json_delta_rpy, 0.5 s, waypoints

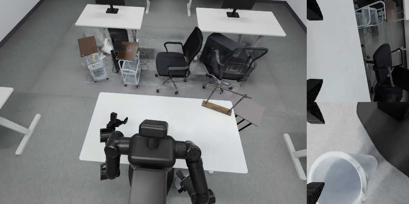R -192 -329 -98, -15 -9 -98, 59 -81 -1, 105. L 381 324 204, 80 -23 -56, -28 -96 -1, 105. Camera -184 -8 1488, 50 3 -86, 7 -100 1

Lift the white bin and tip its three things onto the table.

{"right": {"position": {"x": -2.1, "y": -1.2, "z": -27.7}, "rotation": {"roll": -0.8, "pitch": 0.1, "yaw": 1.5}}}
